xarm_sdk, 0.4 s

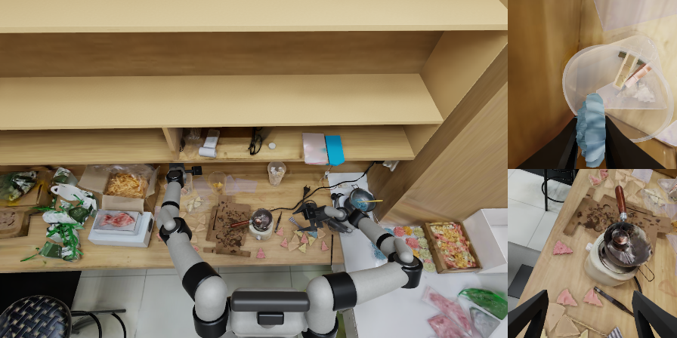R 372 -150 217, -7 81 -58, 95 22 20, 69. L 633 393 154, 42 16 -89, -88 -15 -44, 20. Camera -114 45 1346, 55 -1 -83, 0 -100 1
right.set_servo_cartesian([371.9, -149.5, 216.6, 160.6, -52.4, 118.8])
right.set_gripper_position(653)
left.set_servo_cartesian([633.5, 393.0, 153.9, -153.6, 4.5, -78.4])
left.set_gripper_position(189)

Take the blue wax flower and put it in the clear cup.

right.set_servo_cartesian([371.9, -149.6, 216.4, 160.7, -52.4, 118.8])
right.set_gripper_position(661)
left.set_servo_cartesian([634.8, 383.3, 118.2, -157.8, 3.9, -79.8])
left.set_gripper_position(143)
